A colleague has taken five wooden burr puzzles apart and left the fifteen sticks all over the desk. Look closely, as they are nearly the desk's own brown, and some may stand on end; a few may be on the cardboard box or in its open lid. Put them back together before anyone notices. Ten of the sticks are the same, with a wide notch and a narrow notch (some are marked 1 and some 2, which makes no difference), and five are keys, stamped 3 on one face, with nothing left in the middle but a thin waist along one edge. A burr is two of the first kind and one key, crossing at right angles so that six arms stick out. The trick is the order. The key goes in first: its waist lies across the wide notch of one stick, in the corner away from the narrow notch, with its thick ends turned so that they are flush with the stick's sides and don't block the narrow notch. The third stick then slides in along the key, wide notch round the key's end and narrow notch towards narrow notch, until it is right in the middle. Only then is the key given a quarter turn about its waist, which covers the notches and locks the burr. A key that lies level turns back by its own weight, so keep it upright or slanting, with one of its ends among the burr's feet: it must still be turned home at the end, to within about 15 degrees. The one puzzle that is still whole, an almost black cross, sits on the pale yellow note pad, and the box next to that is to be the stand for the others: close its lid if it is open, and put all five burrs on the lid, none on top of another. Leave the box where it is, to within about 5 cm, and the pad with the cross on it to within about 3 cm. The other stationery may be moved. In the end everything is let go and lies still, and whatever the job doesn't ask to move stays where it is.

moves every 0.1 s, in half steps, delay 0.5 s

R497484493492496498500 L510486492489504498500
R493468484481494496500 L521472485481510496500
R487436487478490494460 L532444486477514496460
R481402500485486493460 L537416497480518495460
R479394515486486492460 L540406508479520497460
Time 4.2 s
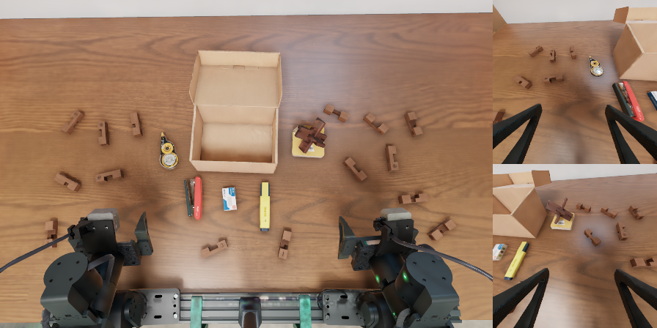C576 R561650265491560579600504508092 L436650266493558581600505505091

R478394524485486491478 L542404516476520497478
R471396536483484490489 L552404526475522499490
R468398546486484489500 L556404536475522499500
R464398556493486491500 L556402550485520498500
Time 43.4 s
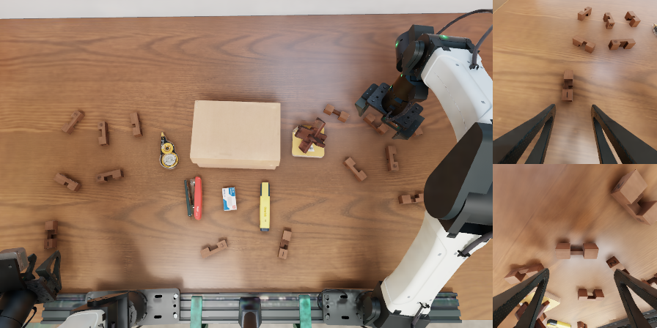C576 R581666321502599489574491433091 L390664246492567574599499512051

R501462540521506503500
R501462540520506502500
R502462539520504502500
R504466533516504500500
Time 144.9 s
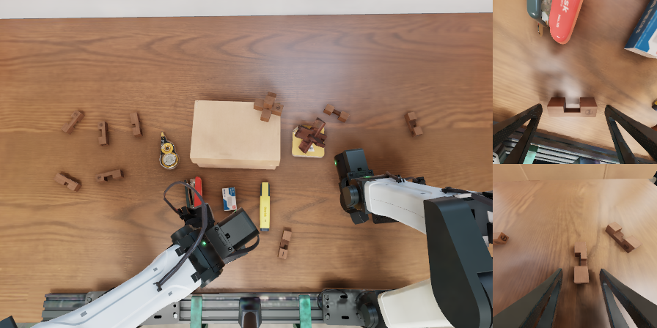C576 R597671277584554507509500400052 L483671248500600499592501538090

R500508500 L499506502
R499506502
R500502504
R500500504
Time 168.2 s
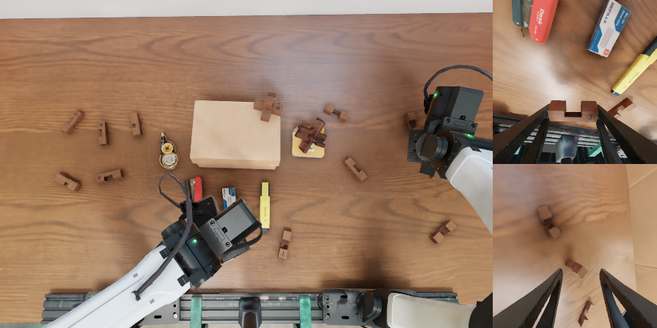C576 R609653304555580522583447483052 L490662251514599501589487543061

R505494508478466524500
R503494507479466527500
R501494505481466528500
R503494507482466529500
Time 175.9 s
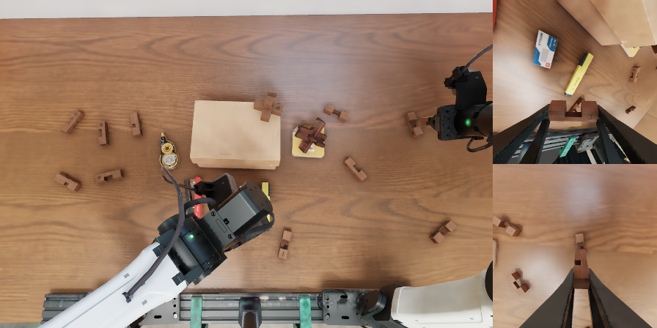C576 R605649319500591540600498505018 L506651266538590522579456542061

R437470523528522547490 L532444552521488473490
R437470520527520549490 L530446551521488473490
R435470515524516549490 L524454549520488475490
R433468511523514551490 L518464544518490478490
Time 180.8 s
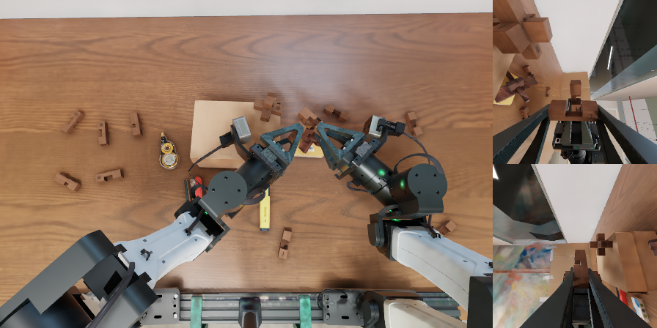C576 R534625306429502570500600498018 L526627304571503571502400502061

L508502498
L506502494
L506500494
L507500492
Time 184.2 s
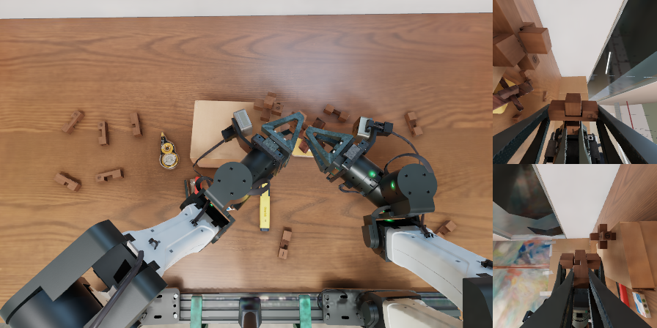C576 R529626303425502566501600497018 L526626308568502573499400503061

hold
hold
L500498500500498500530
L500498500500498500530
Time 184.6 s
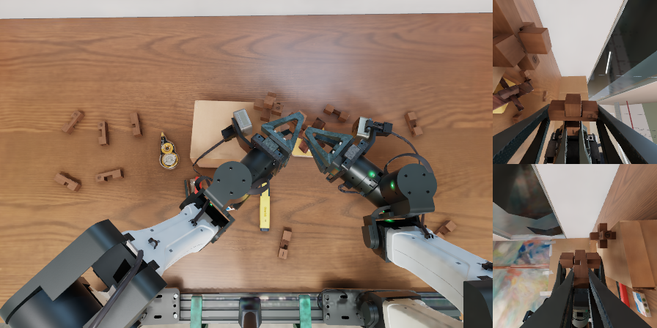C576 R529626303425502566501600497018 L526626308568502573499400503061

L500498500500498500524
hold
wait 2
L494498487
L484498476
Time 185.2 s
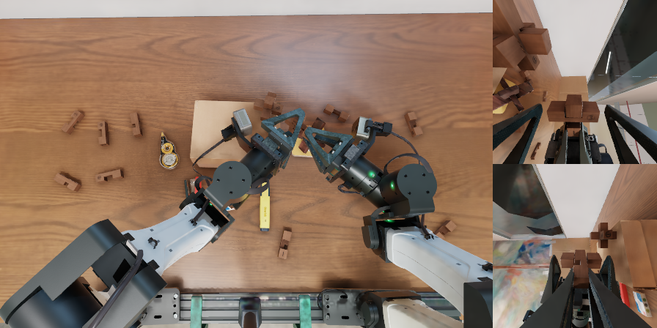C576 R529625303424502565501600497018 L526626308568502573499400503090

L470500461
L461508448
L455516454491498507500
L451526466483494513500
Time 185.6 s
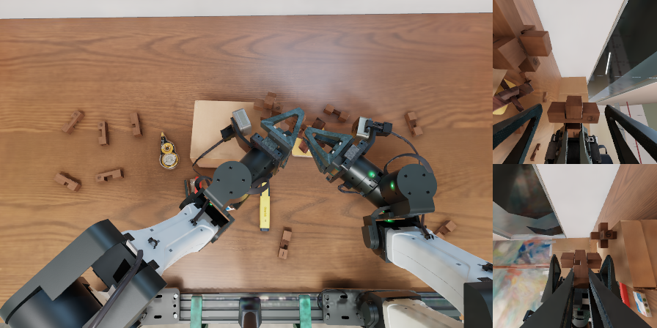C576 R529625303424502565501600497018 L526626308567502574499400503090

L449518481478490517500
L446508496479488515500
L439496508480484514500
L439496512478480513500
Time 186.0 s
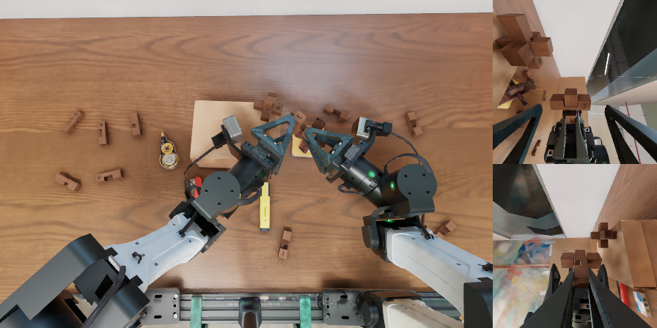C576 R529625303424502565501600497018 L520625303566503575499400504090

L438488514478478513462
L439474519480478509462
L438472518481476508482
L436478517481476508500
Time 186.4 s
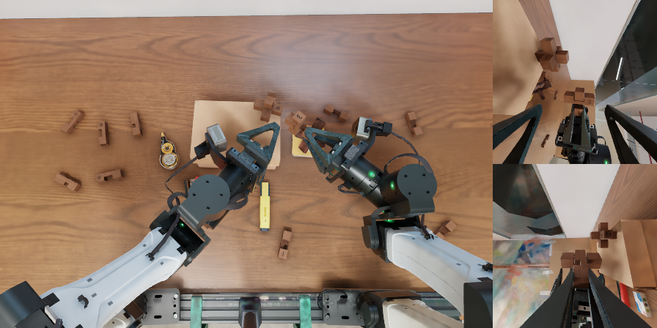C576 R529625303424502565501600497018 L511628301560521577511402518090

L436486513480476509500
L434490512479476511500
R480498498504492500490 L436494510479476511500
R460496492507482500490 L437496508479476511500
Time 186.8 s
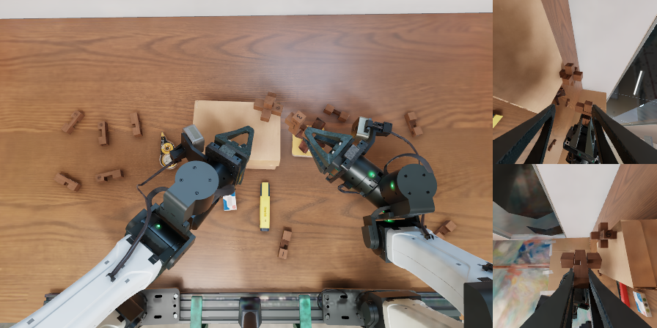C576 R529625303424502565501600497018 L500628302548540578518408536053

R437502485505474499490 L436500506478474510500
R426506483504470498490 L436502506478474510500
R418508481507468497490 L437504504479474511500
R415510479507468497490 L438506502478474513500
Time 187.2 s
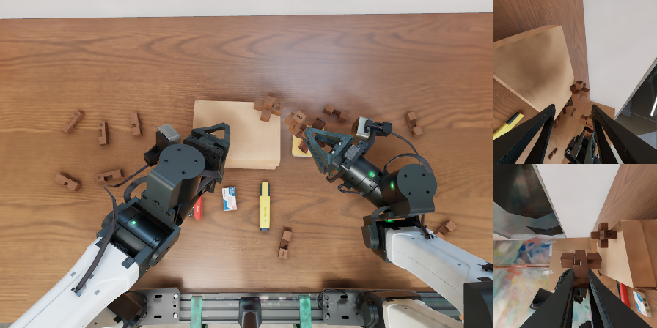C576 R528625303424501565501600499018 L488629302533556576520417552053

R439508484505478499490 L458506503486482508500
R441508481505478499490 L459510506486482508500
R435510477507474497490 L453518500479480511500
R441510478504476498490 L461516502482484510500
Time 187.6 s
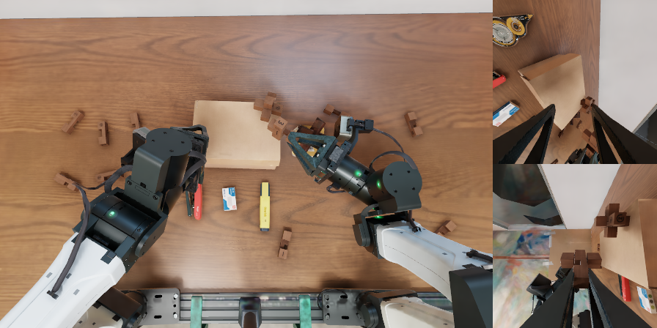C576 R517625300415500553501600501018 L476631301518569570519428567053

R439512473505476496490 L461514502483482509500
R432514469507474497490 L454518498479480511500
R440512471507476497490 L460518501480482509500
R440516468504476498490 L460518501480482509500
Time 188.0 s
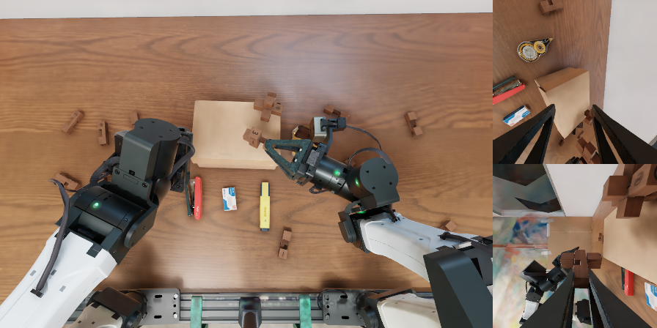C576 R507627296408500540501600503018 L468632300507578563515437576053

R437514462507474497490 L456518499479482511500
R442514465504476498490 L461518500482484510500
R442516460505476496490 L459520499479482511500
R438518456505474496490 L454522495477480512500
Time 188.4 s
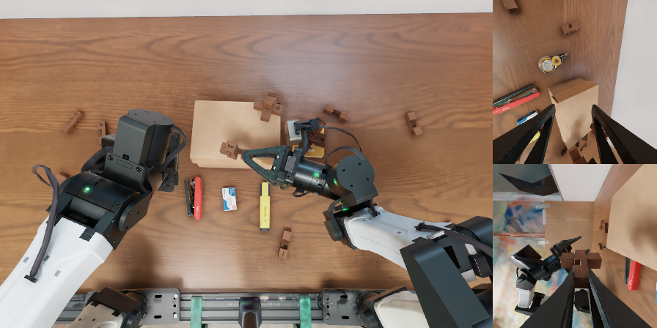C576 R497629290404501527502600505018 L462634299498584554511446584053

R447518464504478498490 L461520500482482510500
R450520463502480497490 L458522500479482511500
R448520459502480497490 L450526498474480512500
R459514468502484497490 L442536500471476513500
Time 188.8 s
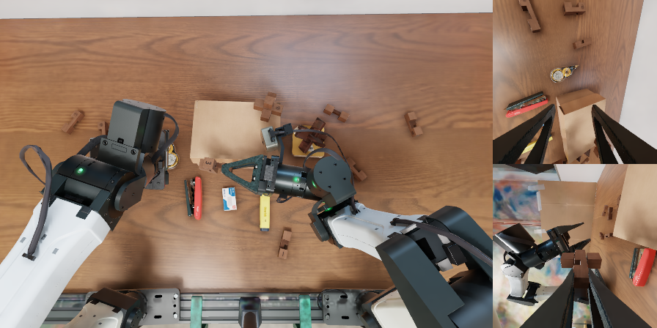C576 R488630284401501514502600507018 L455637297489589544507457590053

R477514484499492497490 L442542500470476515500
R491512499 L441548502468476514500
R493510500 L440552503469478512500
R493510500 L441558504472480511500
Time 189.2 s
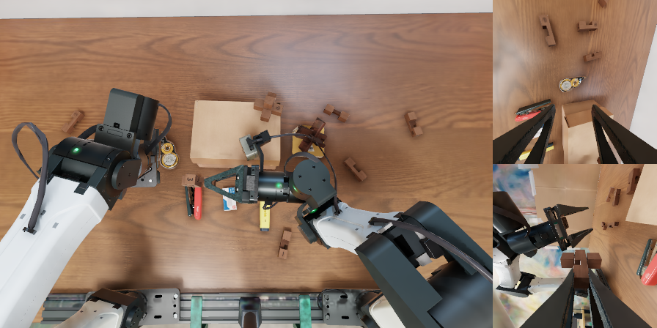C576 R479631277400502502502600509018 L448639296481593531499468595053

R493508500 L449558504478484510500
R495508501 L458554503480486509500
R496504502 L472538504487490506500
L477532503490494505500
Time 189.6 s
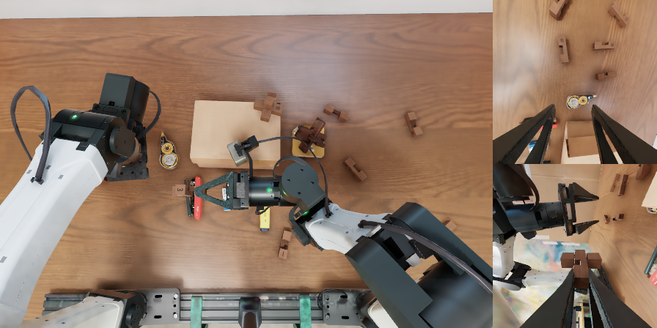C576 R477632275400503499502600509018 L439646296473596512489485598053

L481530500492496505500
L481534496491496504500
L484534495491496504500
L485534491489496503500
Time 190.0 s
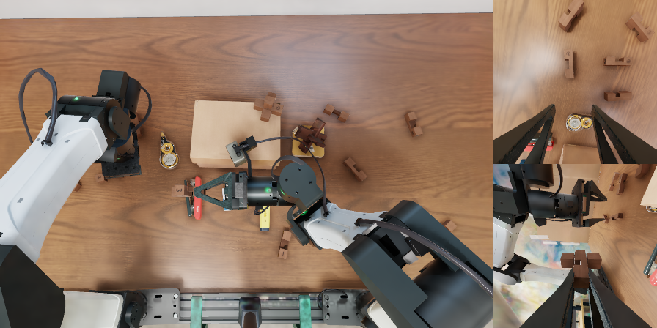C576 R477633275400503498503600509018 L432654296469595499481495598053

L486534489491498504500
L486534489491498504500
L486536485488498504500
L488536481486498503500
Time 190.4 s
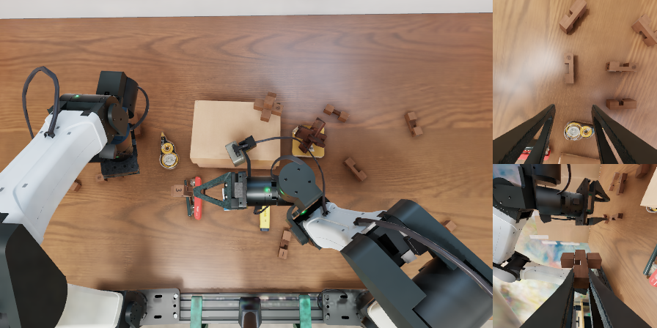C576 R477633275400503498503600509018 L430657296469595496479497598053

L490530482488500504500
L491526483489500503500
L493524484489500503500
L493524484489500503500
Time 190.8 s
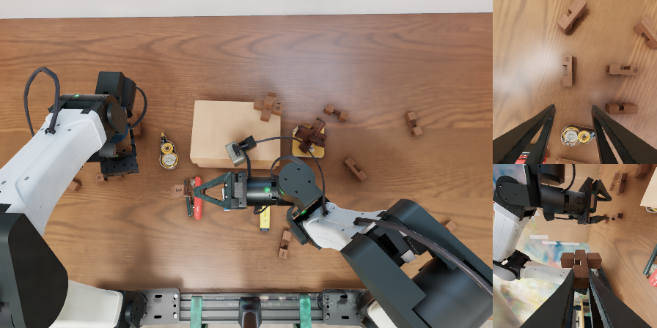C576 R476633275400503498503600509018 L429659297469595496478497597053

L495524485491500504500
L495518485492500502500
L496512491
L499506495
L499502497
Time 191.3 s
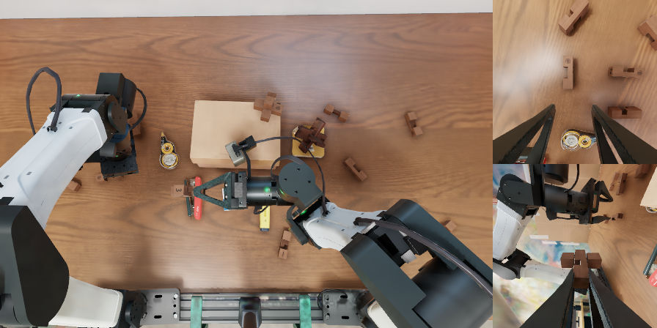C576 R476633275400503498503600509018 L428660297468595493477499597053

L499502497
hold
hold
hold
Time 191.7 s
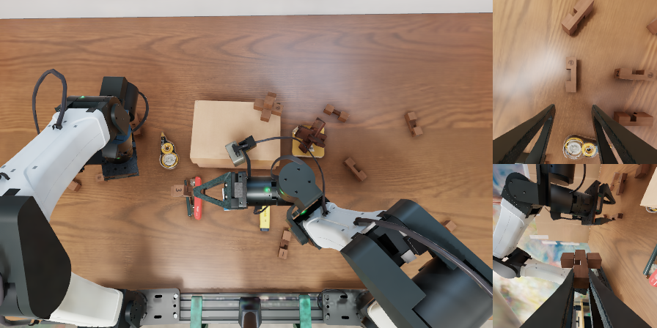C576 R476633275400503498503600509018 L427662295467594490477502597053

hold
L489508491
L476518481497498501500
L472528476
L476528481495500501500
L486522489
L490520494
L490520497
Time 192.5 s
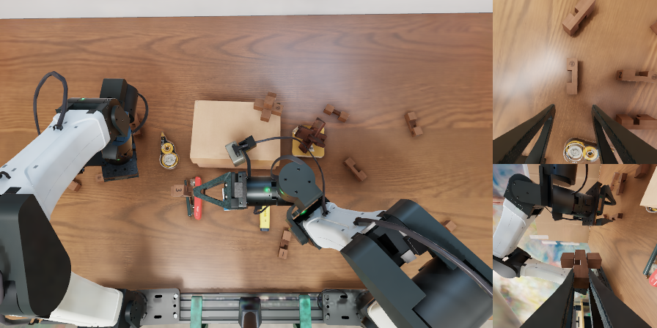C576 R476633275400503498503600509018 L426664293467594489476503597053

L490518494
L490516494
L493510496
L500506504502502501500
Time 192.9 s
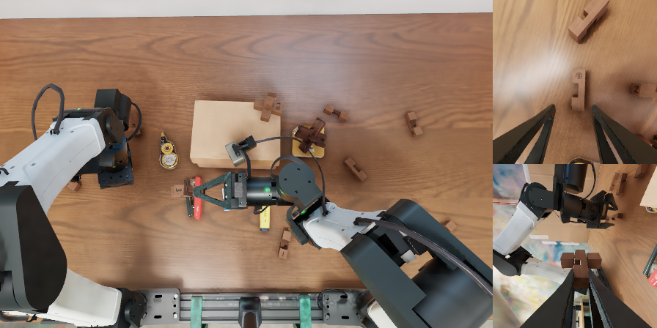C576 R476633275400503498503600509018 L423669291467594487475505597053

L504502512504502500500
L507502516505502499500
L508500514
L508500510
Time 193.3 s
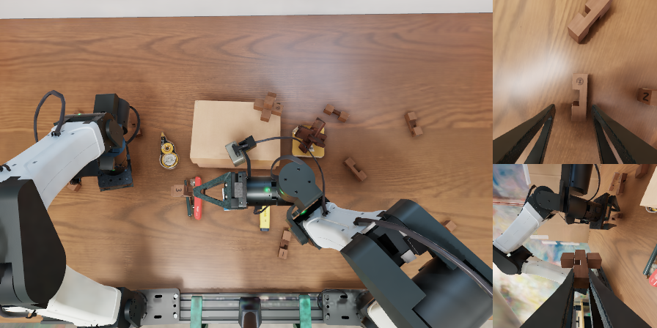C576 R476633275400503498503600509018 L421672290467593487476505597053

L508498510
L508498510
L508498510
L508498510
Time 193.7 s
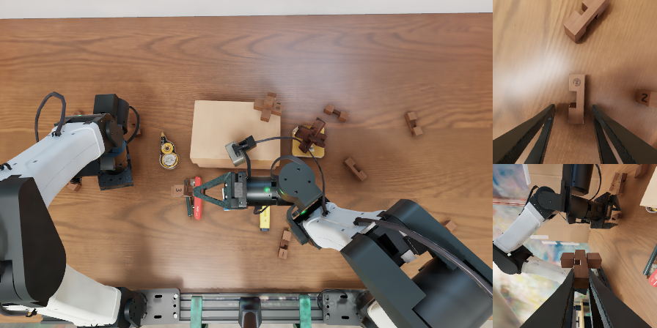C576 R476633275400503498503600509018 L421672291467594488476503597053

L507498509
L507498509
L507498509
L505498508
L503498507
L502496508
L503496507
L502498504
hold
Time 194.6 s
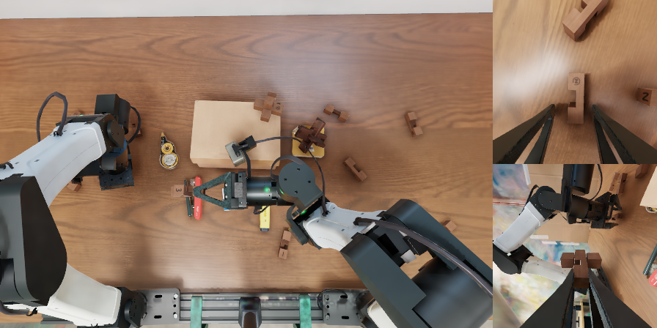C576 R476633275400503498503600509018 L421673291467594489476503597053

hold
hold
L500500500500500500460
L500500500502500501460
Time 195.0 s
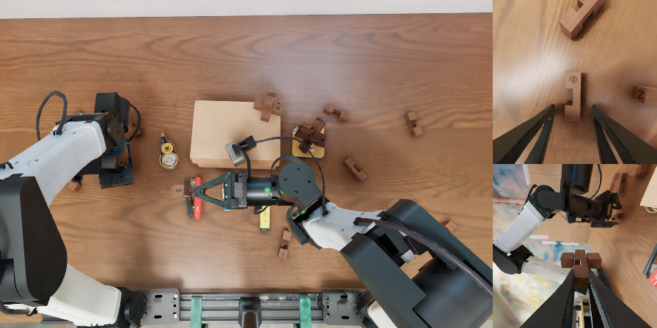C576 R476633275400503498503600509018 L421672292467594490476502597053

L498500499502500501469
L499500497500500500482
L499500497500500500483
L499500497500500500483
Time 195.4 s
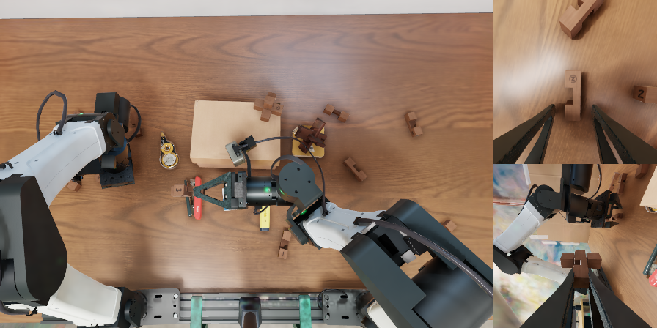C576 R476633275400503498503600509018 L422672292467594490476502597032

L499490497
L499480497
L500458500
L499436502
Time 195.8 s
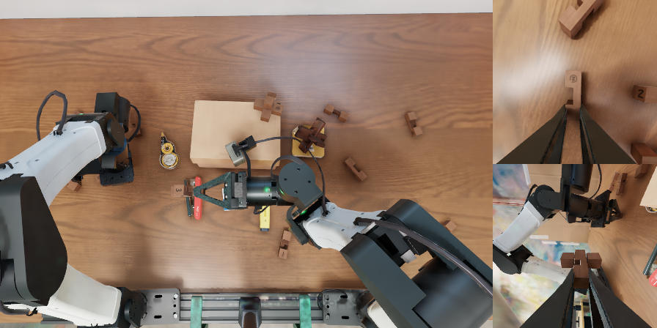C576 R476633275400503498503600509018 L422672292467594490476502597018

L511416504504510500490
L524410503503522499490
L540412499503534499490
L547416500505540499490
L552416499507546497490
L554416495508548498490
L556418489508550498490
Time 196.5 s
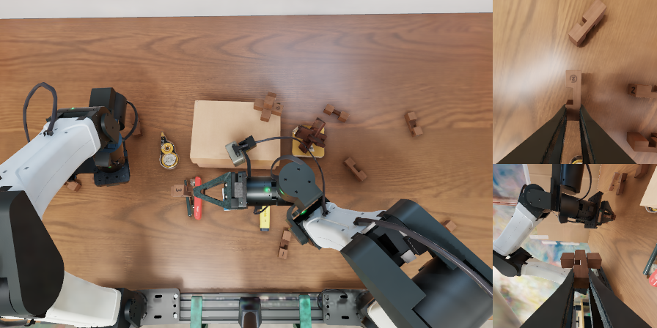C576 R476633275400503498503600509018 L423663290467594487480506598018

L555420482507552497490
L554426476505552499490
L553430474505554499490
L550434472505554499490
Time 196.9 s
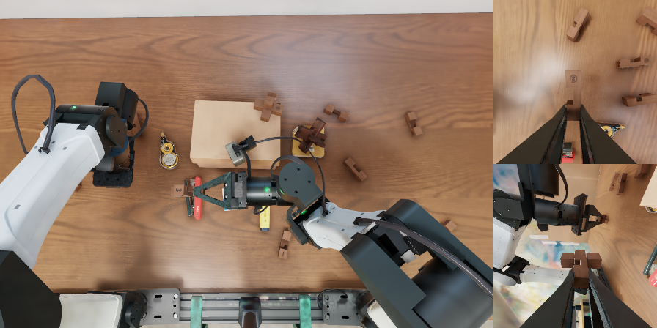C576 R476633275400503498503600509018 L432651289466594497502504600018

L545438469505554499490
L539442465505554499490
L539446463504554500490
L536450459504554500490
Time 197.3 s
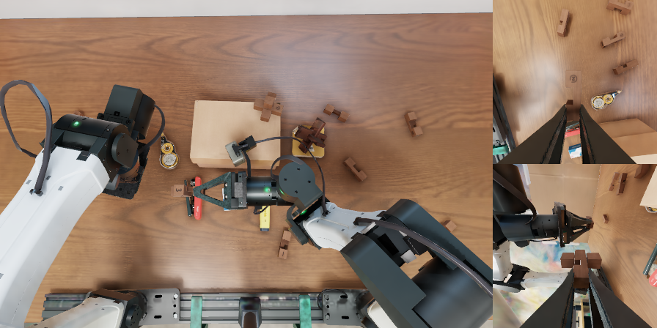C576 R476633275400503498503600509018 L442640285468594509529501596018

L534456460503554502490
L530458462503556502490
L528462461503556502490
L528466465503556502490
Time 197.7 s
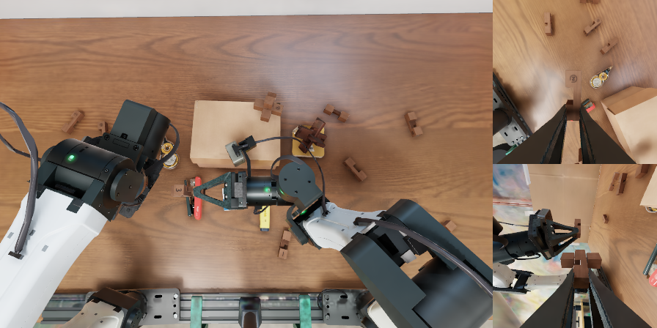C576 R476633275400503498503600509018 L450631279473594521554497584018

L527468467502556504490
L525472473503556507490
L528472477504556505490
L530472485506556506490
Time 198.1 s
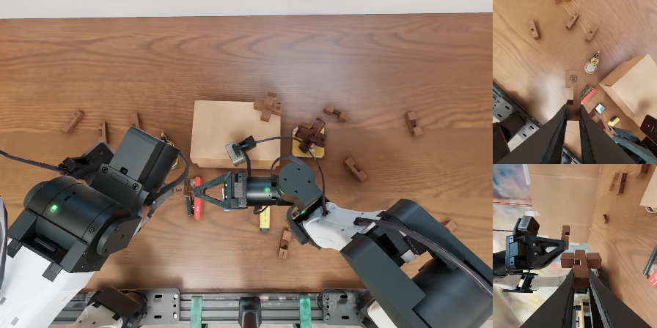C576 R476633275400503498503600509018 L456624273481593531576494565018

L535472493509556505490
L539472505511550504490
L540472515513540501490
L529476513512528500490
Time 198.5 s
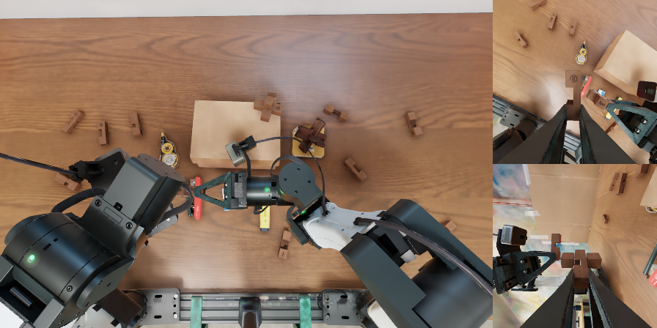C576 R476633275400503498503600509018 L461620269489592537591494542018

L525488506506522501490
L521498501502518504490
L520502498500514504490
L515506498500512504490
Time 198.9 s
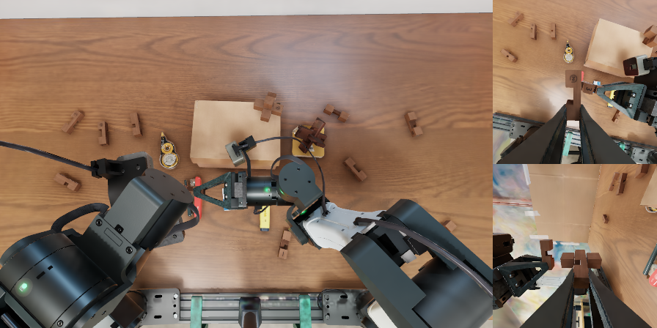C576 R476633275400503498503600509018 L467618269497590543598494518018

L515506498500510504490
L513508498500510504490
L511510497500510504490
L505508499500508504490
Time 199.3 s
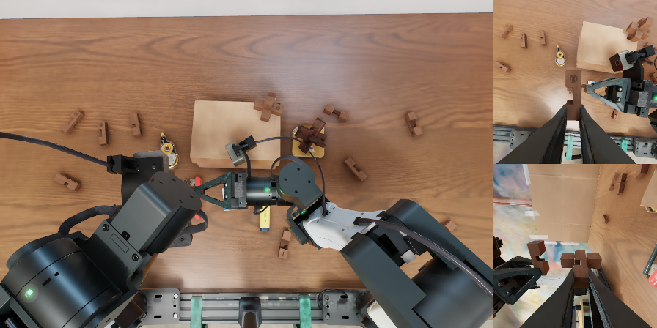C576 R476633275400503498503600509018 L470617269501590544600495508018

L501508498498506503490
L498508499
L497508498
L497508498
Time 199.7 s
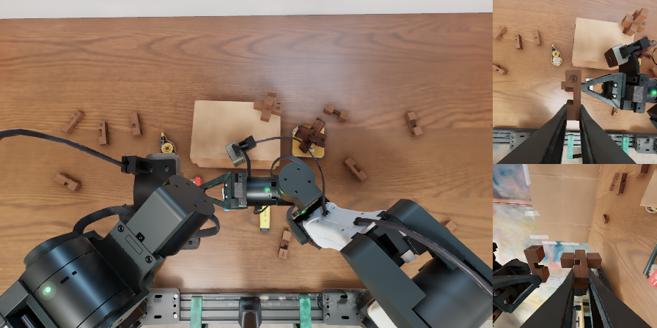C576 R476633275400503498503600509018 L473618269502590544600496504018

L497508498
L498508496
L499506497
hold
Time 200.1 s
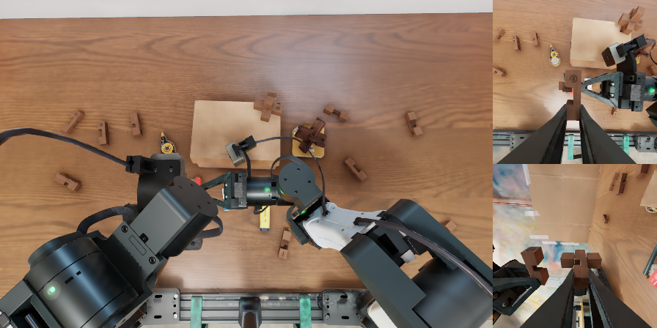C576 R476633275400503498503600509018 L474618269503590544600496502018

hold
hold
hold
hold
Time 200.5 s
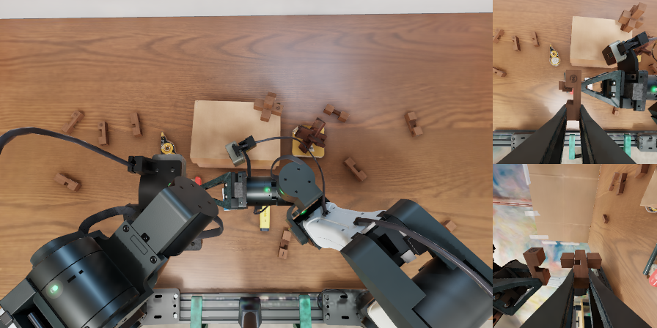C576 R476633275400503498503600509018 L474619268502590543600497501018

L498508503505500496490
L499514506509500493490
L496516502510500492490
L493512503508500491490
L492506502506500494490
L493508503506500494490
L495510504507500492490
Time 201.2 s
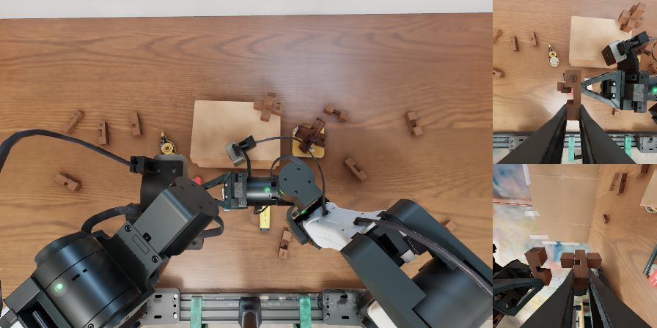C576 R476633275400503498503600509018 L474621269504589545600495500018

L493510503506500494490
L493504503
L495500501
L496498502
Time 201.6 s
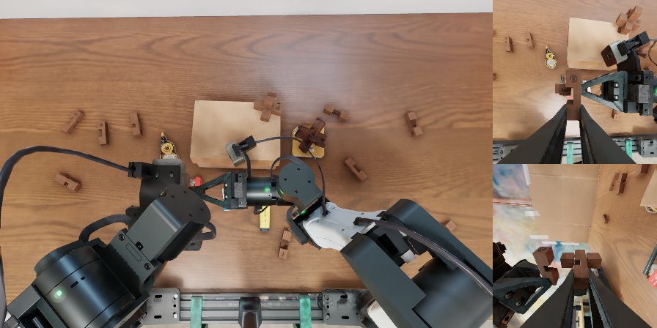C576 R476633275400503498503600509018 L474623270508587549600491499018

L496496502
L496496502
L496496502
L497496501
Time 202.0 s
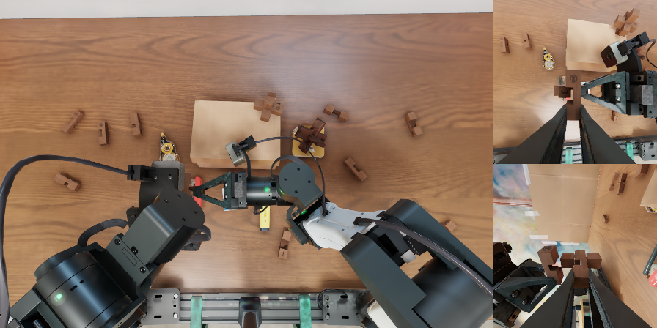C576 R476633275400503498503600509018 L474625270510586551599489498018

hold
hold
hold
hold
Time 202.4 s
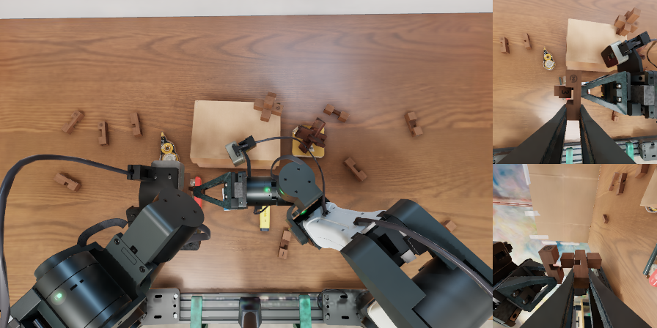C576 R476633275400503498503600509018 L474625270510586551599489499018

L500504500
L502508501496500502490
L502512501495500504490
L501516503494500506490
L501518503493500508490
L503520502493500508490
L503522502491500507490
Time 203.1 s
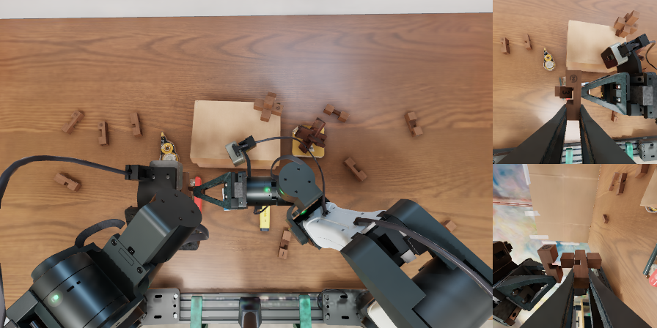C576 R476633275400503498503600509018 L473624270511585551599488499018

L497516501494500506490
L491510499
L491506499
L494506499
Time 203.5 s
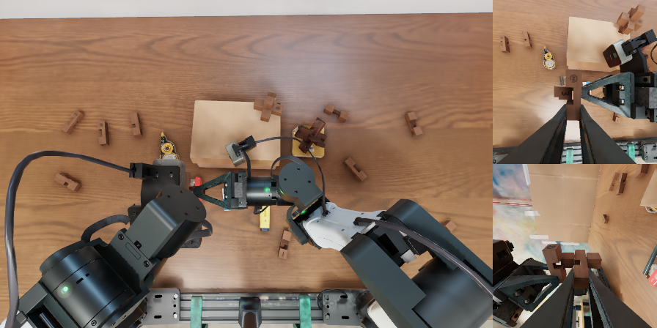C576 R476633275400503498503600509018 L474627270508587549600491499018

L496504500
L496504500
L496504500
L496504500
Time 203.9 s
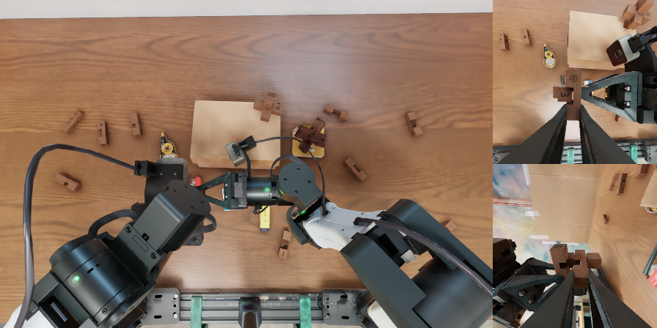C576 R476633275400503498503600509018 L473628271507588547600492499018

L497502498
hold
hold
L499502497
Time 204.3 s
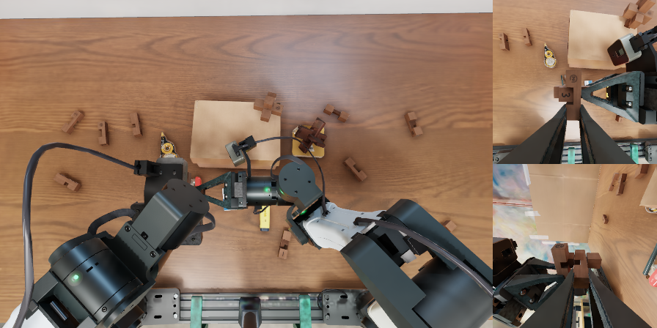C576 R476633275400503498503600509018 L473628271507588547600492499018

L502506497499500502490
L502504497
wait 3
L501504498499500502490
L501506498
L500508500496500502490
